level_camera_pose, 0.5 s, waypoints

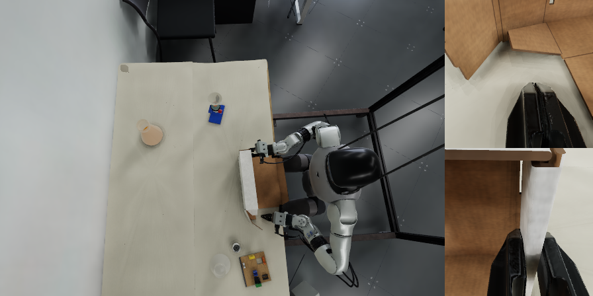R 103 1078 252, -95 30 -8, -9 0 100, 9. L 184 1132 -25, -86 49 15, 17 0 99, 0. Camera 1143, 0 97 25, 100 0 0
R526770313405530492491500600009 L546783244414549515517500599000

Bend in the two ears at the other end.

R526769313405531492491500600000 L537780242410542510511499599000
